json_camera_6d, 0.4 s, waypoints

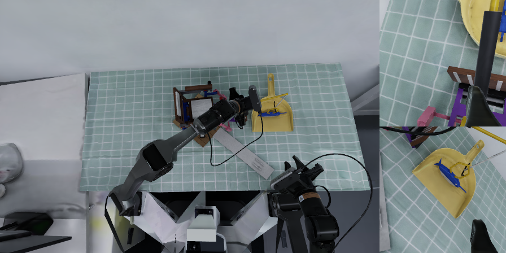R 333 117 772, 1 -61 79, 60 -63 -50, 27. L 211 -84 937, 47 -16 87, 28 96 3, 27. Camera 1062, -6 -30 -95
{"right": {"position": [0.333, 0.117, 0.772], "rotation": [-0.801, -0.478, -0.360, 0.599, -0.630, -0.495], "gripper": 0.027}, "left": {"position": [0.211, -0.084, 0.937], "rotation": [0.839, -0.232, -0.492, 0.281, 0.959, 0.026], "gripper": 0.027}}

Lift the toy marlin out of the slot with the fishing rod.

{"right": {"position": [0.333, 0.117, 0.772], "rotation": [-0.801, -0.478, -0.360, 0.598, -0.630, -0.495], "gripper": 0.028}, "left": {"position": [0.101, -0.031, 0.853], "rotation": [0.608, -0.537, -0.585, 0.603, 0.791, -0.100], "gripper": 0.029}}
